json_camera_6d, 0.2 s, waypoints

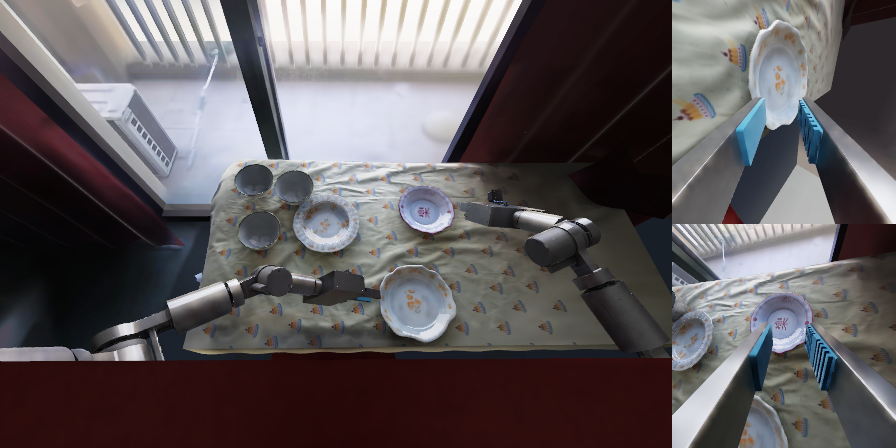R 365 -43 785, -18 -20 96, 98 6 20, 29. L 92 189 763, 82 25 52, 58 -39 -72, 29. Base. Head 0 62. Camera 872, 1 -47 -88
{"right": {"position": [0.365, -0.043, 0.785], "rotation": [0.101, -0.978, -0.182, 0.978, 0.064, 0.199], "gripper": 0.029}, "left": {"position": [0.092, 0.189, 0.763], "rotation": [-0.025, -0.885, 0.466, 0.576, -0.393, -0.716], "gripper": 0.029}, "base": [0.000, 0.000, 0.000], "head": [0.000, 1.081]}

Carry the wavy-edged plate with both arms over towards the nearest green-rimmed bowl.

{"right": {"position": [0.364, -0.033, 0.785], "rotation": [0.110, -0.983, -0.149, 0.969, 0.073, 0.235], "gripper": 0.028}, "left": {"position": [0.091, 0.189, 0.765], "rotation": [-0.022, -0.886, 0.462, 0.578, -0.389, -0.718], "gripper": 0.028}, "base": [0.000, 0.000, 0.000], "head": [0.000, 1.079]}
